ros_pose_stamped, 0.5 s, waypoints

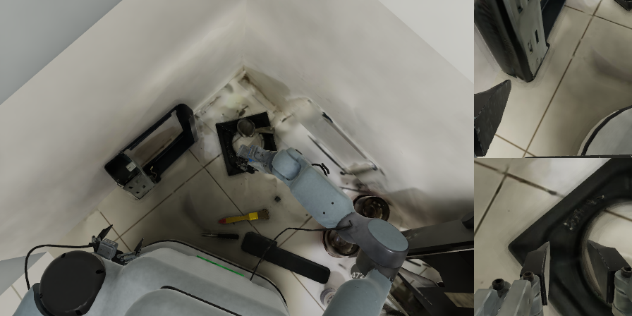R 396 77 67, 0 52 -85, 100 -3 -1, 33. L 34 297 266, 70 0 -71, 0 -100 0, 101. Camera 202 10 1358, 15 6 -99, 37 -93 0
right_pose: {position: {x: 0.3956, y: 0.0773, z: 0.0670}, orientation: {x: -0.692, y: -0.669, z: -0.190, w: 0.193}}
right_gripper: {position: 0.0328}
left_pose: {position: {x: 0.0342, y: 0.2967, z: 0.2657}, orientation: {x: -0.925, y: -0.001, z: -0.380, w: 0.001}}
left_gripper: {position: 0.1014}

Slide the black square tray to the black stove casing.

right_pose: {position: {x: 0.4105, y: 0.0133, z: 0.0670}, orientation: {x: -0.493, y: -0.835, z: -0.129, w: 0.206}}
right_gripper: {position: 0.0342}
left_pose: {position: {x: 0.0348, y: 0.2962, z: 0.2661}, orientation: {x: -0.925, y: -0.001, z: -0.380, w: 0.002}}
